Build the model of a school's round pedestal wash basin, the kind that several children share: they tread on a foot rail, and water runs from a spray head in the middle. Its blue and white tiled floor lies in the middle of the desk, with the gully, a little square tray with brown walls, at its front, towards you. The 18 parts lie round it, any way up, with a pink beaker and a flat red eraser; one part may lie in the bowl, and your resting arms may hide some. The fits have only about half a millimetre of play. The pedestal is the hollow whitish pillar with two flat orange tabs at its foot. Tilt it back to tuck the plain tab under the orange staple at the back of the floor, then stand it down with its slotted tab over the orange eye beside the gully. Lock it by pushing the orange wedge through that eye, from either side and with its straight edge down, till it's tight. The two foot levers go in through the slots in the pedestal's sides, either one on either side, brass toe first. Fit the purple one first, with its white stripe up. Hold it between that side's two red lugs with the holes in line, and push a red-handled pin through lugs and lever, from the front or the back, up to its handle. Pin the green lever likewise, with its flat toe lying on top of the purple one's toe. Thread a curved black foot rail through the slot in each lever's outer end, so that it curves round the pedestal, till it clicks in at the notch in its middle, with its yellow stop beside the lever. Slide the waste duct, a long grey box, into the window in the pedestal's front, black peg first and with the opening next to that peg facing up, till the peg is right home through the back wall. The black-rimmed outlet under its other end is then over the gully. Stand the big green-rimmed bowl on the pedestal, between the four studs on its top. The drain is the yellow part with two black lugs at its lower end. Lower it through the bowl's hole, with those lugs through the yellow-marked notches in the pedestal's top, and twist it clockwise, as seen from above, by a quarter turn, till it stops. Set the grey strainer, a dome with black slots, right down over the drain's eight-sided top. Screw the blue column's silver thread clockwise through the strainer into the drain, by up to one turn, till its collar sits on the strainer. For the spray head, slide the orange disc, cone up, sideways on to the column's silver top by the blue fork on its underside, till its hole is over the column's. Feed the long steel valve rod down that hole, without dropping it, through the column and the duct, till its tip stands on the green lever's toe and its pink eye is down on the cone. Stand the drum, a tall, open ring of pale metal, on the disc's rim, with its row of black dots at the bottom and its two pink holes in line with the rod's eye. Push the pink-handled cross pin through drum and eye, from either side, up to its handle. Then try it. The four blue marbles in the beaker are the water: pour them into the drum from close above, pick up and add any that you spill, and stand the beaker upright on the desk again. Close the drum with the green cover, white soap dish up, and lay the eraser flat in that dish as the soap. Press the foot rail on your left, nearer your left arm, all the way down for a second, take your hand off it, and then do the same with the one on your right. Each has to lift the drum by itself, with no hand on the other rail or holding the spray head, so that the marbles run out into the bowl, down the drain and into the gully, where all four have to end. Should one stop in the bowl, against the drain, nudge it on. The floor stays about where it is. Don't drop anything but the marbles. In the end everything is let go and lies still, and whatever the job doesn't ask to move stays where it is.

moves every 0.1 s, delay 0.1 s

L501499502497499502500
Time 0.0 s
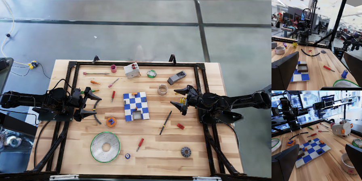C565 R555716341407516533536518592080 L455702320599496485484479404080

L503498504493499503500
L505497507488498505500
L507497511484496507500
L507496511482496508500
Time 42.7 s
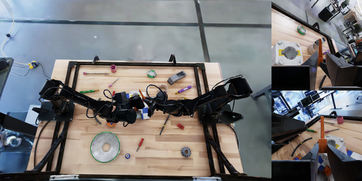C565 R514717337415526547553539575013 L505707337555538574570431483013

L497497495
L497497497
L498498497
L498498497
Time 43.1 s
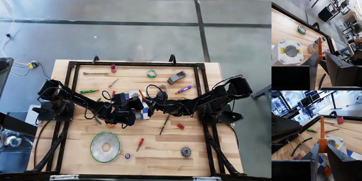C565 R514717337415526547553539575013 L504706336555538574570431483013

L498498498
L497499497
L497498496
L498498498
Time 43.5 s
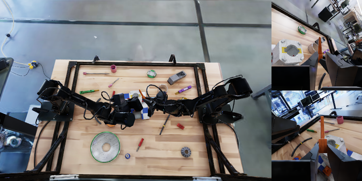C565 R514717337415526547553539575013 L503706335555538574570431483013

hold
hold
hold
R504500500502498497490 L498503497501501503500
R507502501503497494490 L497507494502502506500
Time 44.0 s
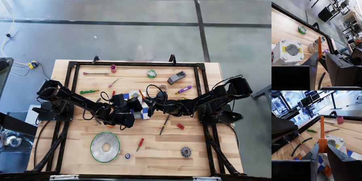C565 R515717337415527546553539575013 L502706334555538574571431482013

R509503501504496492490 L497510492504502508500
R509503501504495492490 L498512492505503509500
R510503501504495492490 L499513492505503510500
R509503501504496493490 L499512492504503509500
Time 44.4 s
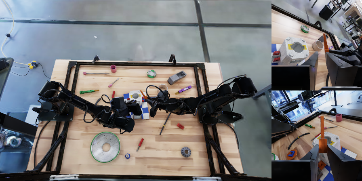C565 R519718337416534542552529581013 L501710331554540574577442475013

R508505501504496493490 L500512493504503508500
R508505501504495493490 L502513491504503508500
R508505501504495493490 L502512491504503508500
R509506501503495492490 L502512491504503508500
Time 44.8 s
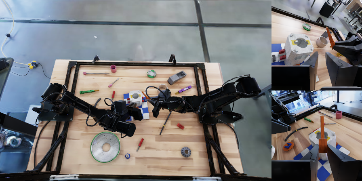C565 R522720338417541539549520585013 L502715327552541575582452469013

R505503501502497495490 L501508495503503506500
R505503501502497496490 L502508495503502506540
R505503500503496495490 L502510493503503507540
R506505501503495493490 L503512491503503508540
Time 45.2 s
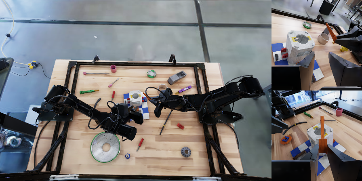C565 R524721338419546536546513588013 L502718325551543575585461464044

R506505500502495493490 L504513491504503507536
R504502500502496496490 L503509494503502505524
R504504500502496496490 L503509494503502505511
R504504501502495495490 L504510493503503507500
